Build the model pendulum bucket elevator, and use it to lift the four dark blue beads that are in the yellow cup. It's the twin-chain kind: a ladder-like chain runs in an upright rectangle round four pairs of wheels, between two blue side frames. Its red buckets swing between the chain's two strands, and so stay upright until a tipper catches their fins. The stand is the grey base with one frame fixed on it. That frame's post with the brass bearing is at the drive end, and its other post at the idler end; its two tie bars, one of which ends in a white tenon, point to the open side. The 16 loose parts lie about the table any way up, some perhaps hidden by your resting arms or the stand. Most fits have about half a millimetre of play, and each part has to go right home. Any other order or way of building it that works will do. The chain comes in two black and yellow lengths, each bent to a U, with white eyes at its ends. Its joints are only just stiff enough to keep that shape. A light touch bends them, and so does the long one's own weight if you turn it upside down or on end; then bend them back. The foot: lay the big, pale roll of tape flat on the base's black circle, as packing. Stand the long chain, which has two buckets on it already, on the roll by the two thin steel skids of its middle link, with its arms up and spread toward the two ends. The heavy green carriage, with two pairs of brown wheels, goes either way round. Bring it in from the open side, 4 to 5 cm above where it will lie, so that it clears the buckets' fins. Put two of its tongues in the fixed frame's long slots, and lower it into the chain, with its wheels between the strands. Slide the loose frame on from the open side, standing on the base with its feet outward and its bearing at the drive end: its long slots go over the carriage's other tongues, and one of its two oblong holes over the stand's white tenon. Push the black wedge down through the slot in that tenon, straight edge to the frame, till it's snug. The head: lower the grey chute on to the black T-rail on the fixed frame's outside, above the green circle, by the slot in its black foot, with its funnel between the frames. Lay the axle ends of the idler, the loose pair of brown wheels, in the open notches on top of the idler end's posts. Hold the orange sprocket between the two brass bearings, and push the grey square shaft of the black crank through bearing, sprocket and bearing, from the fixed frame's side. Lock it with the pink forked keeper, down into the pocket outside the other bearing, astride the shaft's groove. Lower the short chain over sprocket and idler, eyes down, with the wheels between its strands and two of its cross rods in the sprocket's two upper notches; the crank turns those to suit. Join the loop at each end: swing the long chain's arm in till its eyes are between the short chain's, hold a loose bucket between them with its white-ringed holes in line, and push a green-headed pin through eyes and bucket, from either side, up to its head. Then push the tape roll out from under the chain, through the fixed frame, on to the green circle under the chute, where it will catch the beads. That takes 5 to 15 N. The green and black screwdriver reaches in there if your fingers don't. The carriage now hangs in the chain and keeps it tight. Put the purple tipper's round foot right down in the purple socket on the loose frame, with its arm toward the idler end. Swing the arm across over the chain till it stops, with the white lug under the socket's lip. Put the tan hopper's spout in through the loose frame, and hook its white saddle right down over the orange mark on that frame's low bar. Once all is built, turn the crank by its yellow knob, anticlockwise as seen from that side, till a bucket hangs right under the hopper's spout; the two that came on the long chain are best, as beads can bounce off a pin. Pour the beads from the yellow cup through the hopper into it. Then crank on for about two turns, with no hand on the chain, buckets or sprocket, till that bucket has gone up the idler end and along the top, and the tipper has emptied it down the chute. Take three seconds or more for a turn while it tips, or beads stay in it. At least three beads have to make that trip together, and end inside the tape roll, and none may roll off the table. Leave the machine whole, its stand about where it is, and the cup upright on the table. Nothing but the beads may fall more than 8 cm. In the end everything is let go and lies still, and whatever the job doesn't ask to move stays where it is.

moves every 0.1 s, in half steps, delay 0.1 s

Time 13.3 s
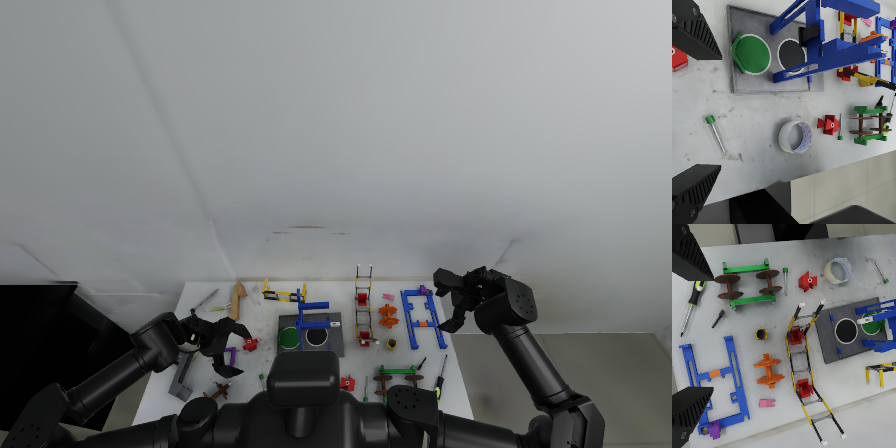C548 R590722352473596505518500598108e620678265 L437763331557582496497497400108e355692265

L541528481497506493500
L551536481498508492500
L563542474498510492500
L541528481499506494500
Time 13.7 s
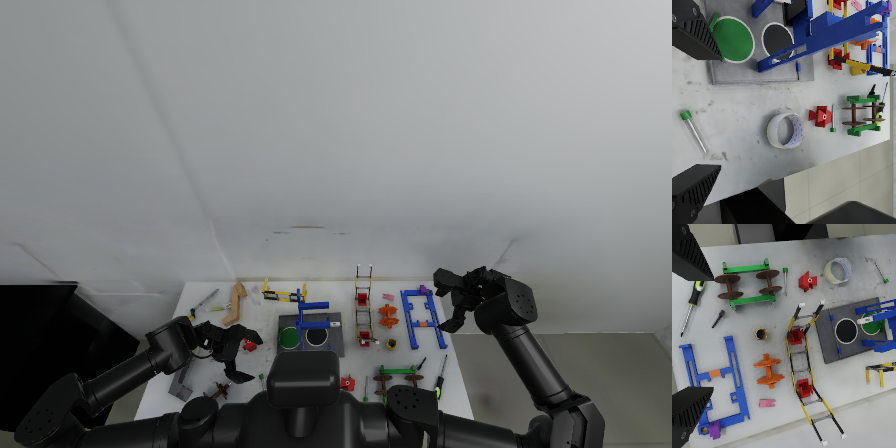C548 R590722352473596505518500598108e620678265 L446769328561579493492497400108e355696271

L541528481499506494500
L551534481500506493500
L562540471497508491500
L539528480497506493500
